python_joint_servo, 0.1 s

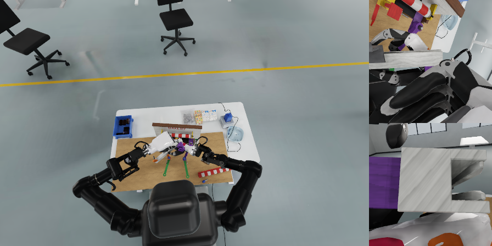R joints 73 -34 6 101 -16 -10 -9, 356 71 336, -35 93 -14, 93 33 -13, 22, tips -25 122 188, -26 166 195, -32 130 140, -50 131 137, -69 135 136. L joints -60 48 -31 -116 100 2 2, 361 14 427, 14 -65 -75, 33 -68 65, 29, tips 25 122 190, 26 171 195, 33 132 138, 50 134 137, 68 137 134. Camera 8 -25 1314, 49 -1 -87, -2 -100 0
right.servo_j([1.268, -0.593, 0.100, 1.759, -0.284, -0.177, -0.163])
right.gripper.move(0.022)
right.move_thumb(-0.025, 0.122, 0.188)
right.move_index(-0.026, 0.166, 0.195)
right.move_middle(-0.032, 0.130, 0.140)
right.move_ring(-0.050, 0.131, 0.137)
right.move_little(-0.069, 0.135, 0.136)
left.servo_j([-1.040, 0.832, -0.542, -2.020, 1.749, 0.042, 0.033])
left.gripper.move(0.029)
left.move_thumb(0.025, 0.122, 0.190)
left.move_index(0.026, 0.171, 0.195)
left.move_middle(0.033, 0.132, 0.138)
left.move_ring(0.050, 0.134, 0.137)
left.move_little(0.068, 0.137, 0.134)

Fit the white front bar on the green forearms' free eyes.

right.servo_j([1.196, -0.575, 0.136, 1.809, -0.172, -0.281, -0.153])
right.gripper.move(0.000)
left.servo_j([-1.063, 0.927, -0.597, -2.025, 1.664, 0.014, -0.038])
left.gripper.move(0.036)
left.move_thumb(0.025, 0.123, 0.190)
